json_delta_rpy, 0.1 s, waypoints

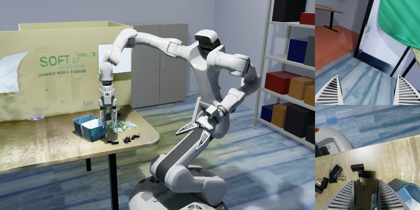R 377 -227 109, 7 9 -99, 89 -46 1, 49. L 212 266 156, 93 2 -38, 14 -94 30, 119. Base. Camera 1108 1216 816, -56 -75 -34, -80 60 0

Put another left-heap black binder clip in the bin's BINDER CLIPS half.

{"right": {"position": {"x": -7.9, "y": -1.3, "z": -37.3}, "rotation": {"roll": -0.4, "pitch": 0.8, "yaw": -0.2}}, "left": {"position": {"x": -0.1, "y": -0.1, "z": 0.0}}, "base": {"forward": -0.3, "left": -0.3, "turn_left": 0.0}}
